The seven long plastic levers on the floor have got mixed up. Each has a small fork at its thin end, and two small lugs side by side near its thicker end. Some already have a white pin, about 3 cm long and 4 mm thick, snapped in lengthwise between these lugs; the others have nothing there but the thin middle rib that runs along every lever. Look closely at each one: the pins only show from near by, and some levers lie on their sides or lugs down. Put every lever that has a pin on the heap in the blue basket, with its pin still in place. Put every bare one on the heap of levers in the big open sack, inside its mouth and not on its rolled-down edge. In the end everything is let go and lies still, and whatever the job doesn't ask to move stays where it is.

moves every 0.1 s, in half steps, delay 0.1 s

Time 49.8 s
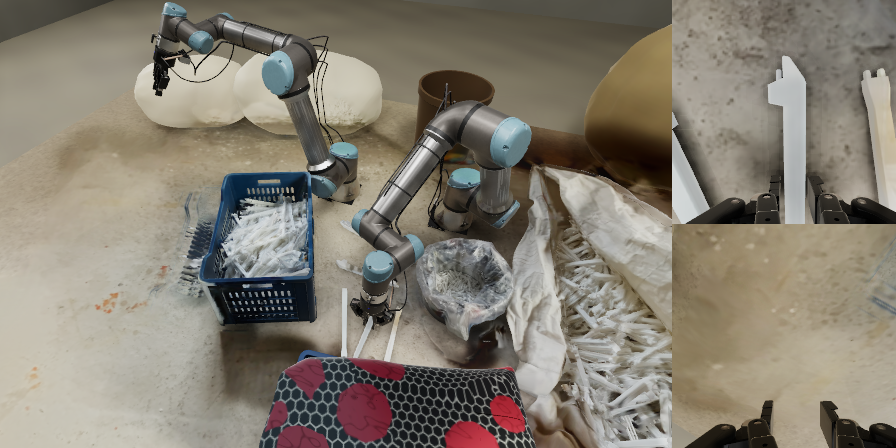C546 R318671595454587484548510413042 L523764395500600500591500458021

L500504500500500500483
L500504500500500500483
L500504500500500500483
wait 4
L501492502
L501480502
L501468502
L501456502
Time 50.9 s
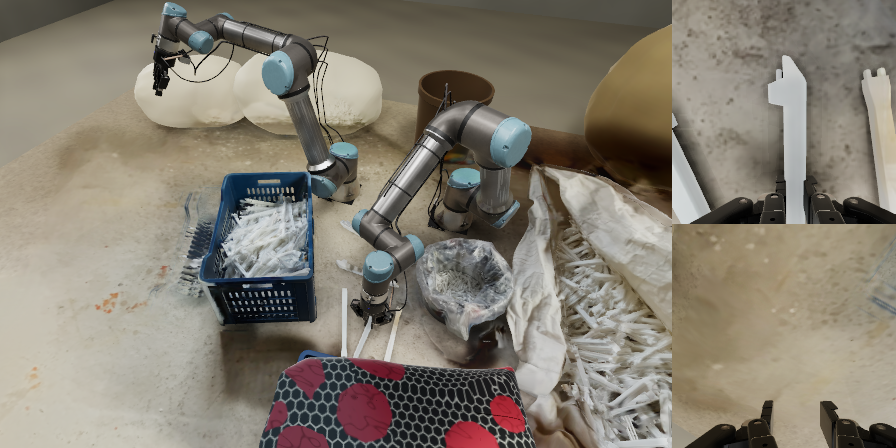C546 R318671595454587484548510413042 L524764395500600500591500458017

L498448499
L498444499
L498448499
L498460499
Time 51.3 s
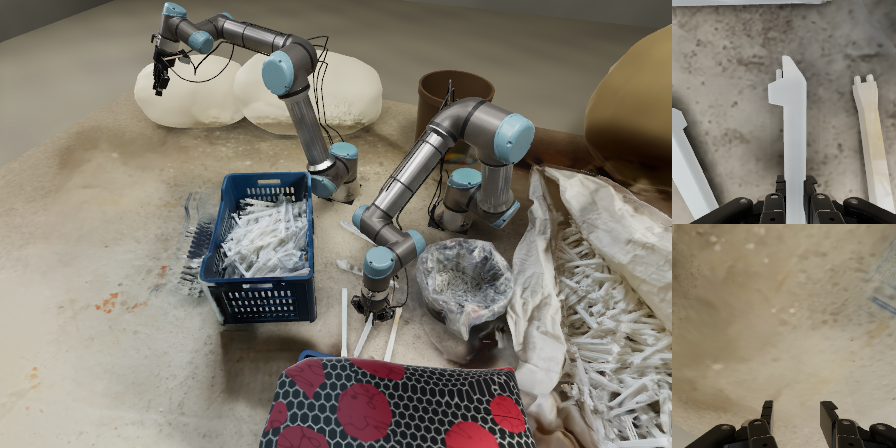C546 R318671595454587484548510413042 L524759395500600500591500458017

L498472499
L498482499
L498488499
L498492499
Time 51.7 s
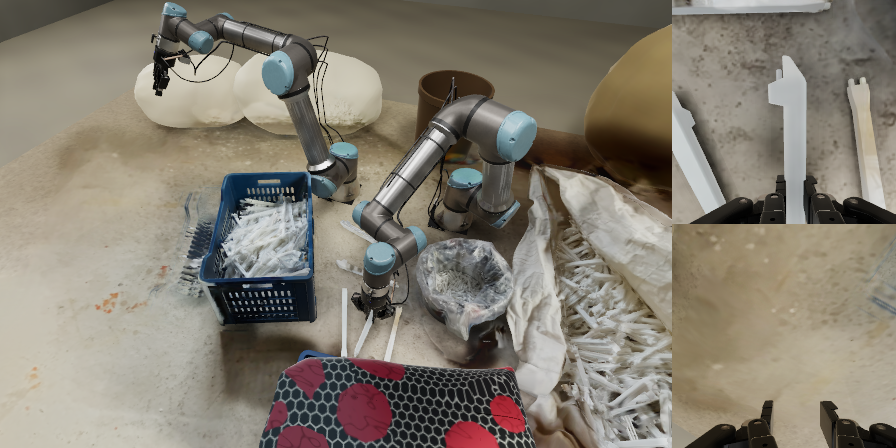C546 R318671595454587484548510413042 L524755395500600500591500458017

L498496499
hold
hold
hold
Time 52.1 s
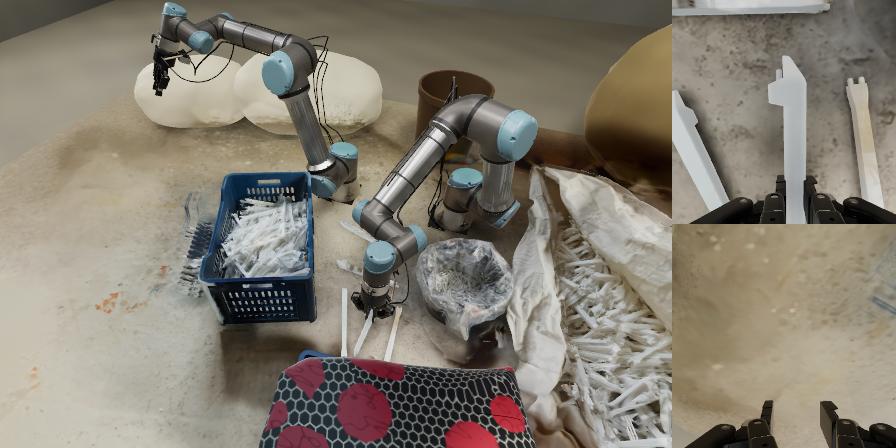C546 R318671595454587484548510413042 L523754395500600500591500458017

hold
L493494504499498498490
L475472517499492498490
L448438538499484498490
L418394567500476500490
L393354598500468500490
L380318628500460500490
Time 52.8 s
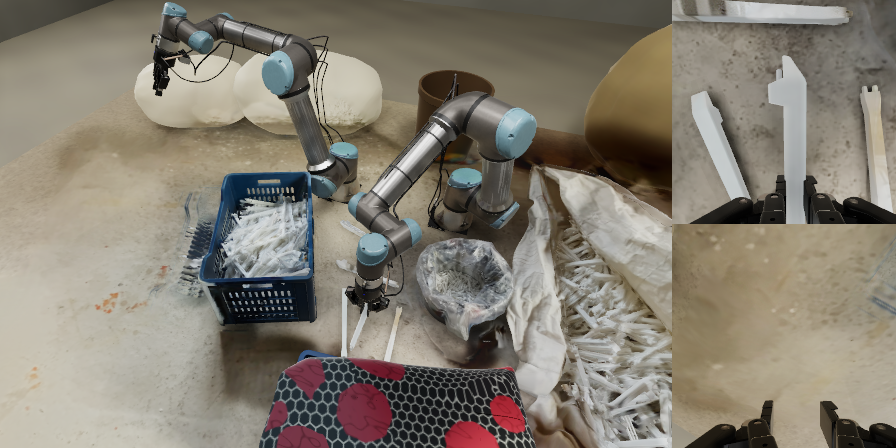C546 R318671595454587484548510413042 L516746400500600500594500465017

L404350608500468500490
L407332627500464500490
L415320642500462500490
L422302663500458500490
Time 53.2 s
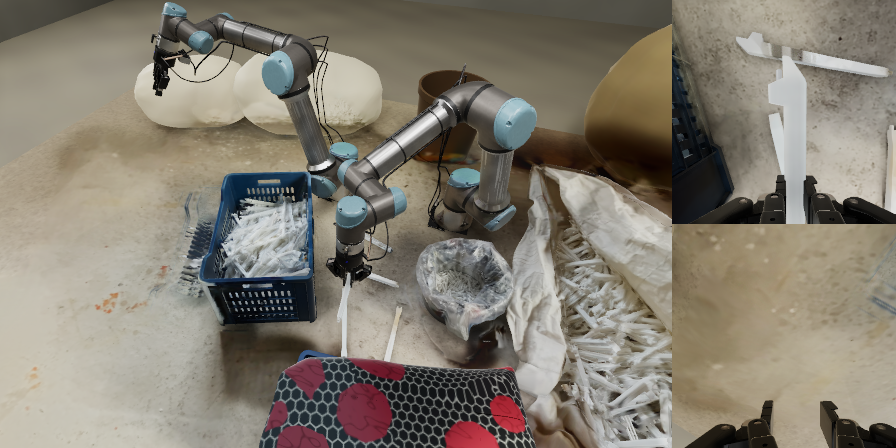C546 R318671595454587484548510413042 L505728413500600500597500478017

L443342632500466500490
L457344635500466500490
L471354627500468500490
L479366619500470500490
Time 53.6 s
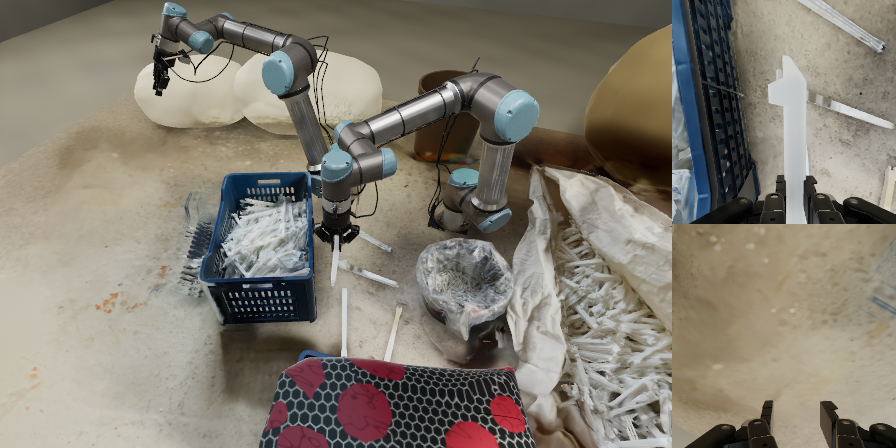C546 R318671595454587484548510413042 L497708430500600500600500493017

L488392598500476500490
L495426567500484500490
L500456539500490500490
L501476520
